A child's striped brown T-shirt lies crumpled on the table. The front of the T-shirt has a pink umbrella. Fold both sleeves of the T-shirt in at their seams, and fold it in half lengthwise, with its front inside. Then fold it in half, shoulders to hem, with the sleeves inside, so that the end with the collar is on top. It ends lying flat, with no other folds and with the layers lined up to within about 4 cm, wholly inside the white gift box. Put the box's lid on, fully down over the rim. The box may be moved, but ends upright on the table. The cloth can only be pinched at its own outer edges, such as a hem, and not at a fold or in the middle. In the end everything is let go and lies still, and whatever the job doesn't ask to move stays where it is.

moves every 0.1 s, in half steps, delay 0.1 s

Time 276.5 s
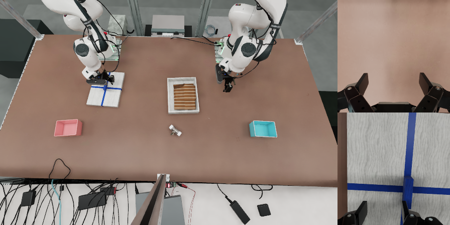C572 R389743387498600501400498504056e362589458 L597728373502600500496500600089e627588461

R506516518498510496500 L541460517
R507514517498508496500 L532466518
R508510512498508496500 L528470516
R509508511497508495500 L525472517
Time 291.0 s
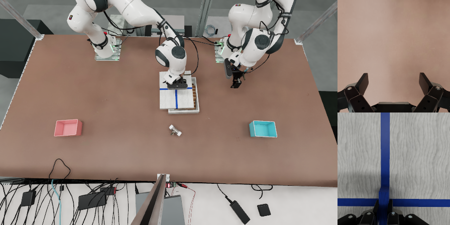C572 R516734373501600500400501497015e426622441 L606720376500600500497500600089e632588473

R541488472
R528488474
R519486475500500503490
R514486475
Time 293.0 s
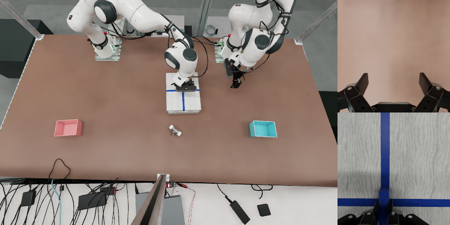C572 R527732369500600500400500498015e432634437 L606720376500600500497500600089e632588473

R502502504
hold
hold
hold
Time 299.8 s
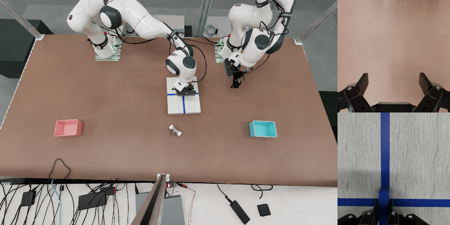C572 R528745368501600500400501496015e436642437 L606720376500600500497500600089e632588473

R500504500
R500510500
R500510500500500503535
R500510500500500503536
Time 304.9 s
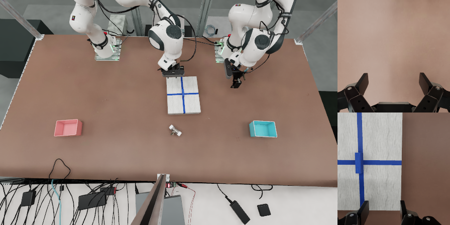C572 R507712382500600500400500496051e416608452 L606720376500600500497500600089e632588473

hold
hold
hold
hold
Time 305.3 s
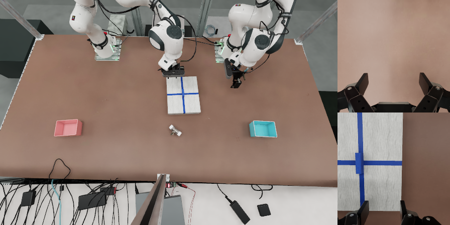C572 R508712381500600500400500495051e417608451 L606720376500600500497500600089e632588473

done
